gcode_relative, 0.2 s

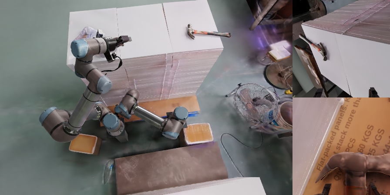R 316 288 179, 28 7 -96, -87 -40 -28, 54. L 325 77 1349, 52 -68 -52, 21 69 -69, 65. Camera -340 44 2097, 38 -5 -92, -12 -99 0

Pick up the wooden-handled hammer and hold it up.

T1 G91 G1 X0.1 Y-0.4 Z-6.9 A0.0 B0.0 C0.0 S54.2
T2 G91 G1 X0.0 Y0.0 Z0.0 A0.0 B0.0 C0.0 S64.2
